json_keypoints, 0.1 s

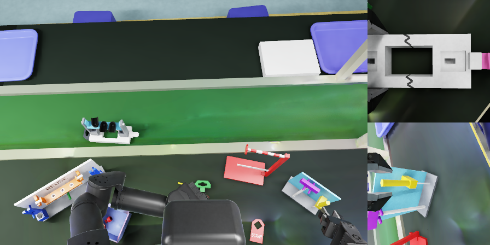R 171 -473 180, 56 -18 -81, 30 95 0, 34. L 212 -9 1, -5 -5 -100, -63 78 -1, 80. Camera 76 23 1252, 38 2 -92, 1 -100 -2
{"right": {"points": [104.3, -451.5, 277.9, 162.9, -498.2, 180.4, 179.2, -447.2, 180.5]}, "left": {"points": [217.6, -2.2, 120.4, 180.0, 30.3, 0.2, 243.2, -47.3, 1.2]}}

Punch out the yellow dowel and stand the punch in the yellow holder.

{"right": {"points": [104.2, -451.6, 278.0, 162.7, -498.5, 180.4, 179.2, -446.8, 180.5]}, "left": {"points": [211.7, 6.0, 118.5, 184.1, 18.5, -1.3, 227.4, -21.0, -1.0]}}
